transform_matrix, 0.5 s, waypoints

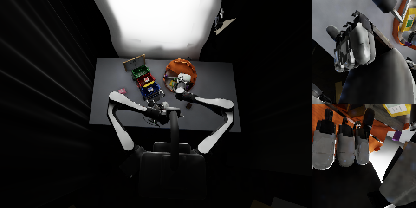R 492 -112 77, 14 32 -94, -92 39 -1, 57, tips 29 117 76, 32 35 83, 25 75 10, 40 75 -2, 55 74 -17. L 230 66 120, -49 28 -83, 72 -41 -56, 48, tips 33 -111 72, 34 -37 74, 16 -73 11, 30 -72 -4, 44 -72 -18. Camera -34 59 1192, 31 0 -95, 5 -100 2
right matrix: -0.362 -0.921 0.144 0.492 -0.865 0.390 0.316 -0.112 -0.347 -0.010 -0.938 0.077; gripper: 0.057; thumb: 0.029 0.117 0.076; index: 0.032 0.035 0.083; middle: 0.025 0.075 0.010; ring: 0.040 0.075 -0.002; little: 0.055 0.074 -0.017
left matrix: 0.491 0.721 -0.490 0.230 0.871 -0.405 0.277 0.066 0.002 -0.563 -0.827 0.120; gripper: 0.048; thumb: 0.033 -0.111 0.072; index: 0.034 -0.037 0.074; middle: 0.016 -0.073 0.011; ring: 0.030 -0.072 -0.004; little: 0.044 -0.072 -0.018

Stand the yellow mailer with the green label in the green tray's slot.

right matrix: -0.391 -0.909 0.149 0.520 -0.854 0.418 0.310 -0.104 -0.344 -0.006 -0.939 0.055; gripper: 0.063
left matrix: 0.489 0.721 -0.490 0.230 0.872 -0.403 0.278 0.066 0.003 -0.563 -0.826 0.120; gripper: 0.053; index: 0.034 -0.038 0.074
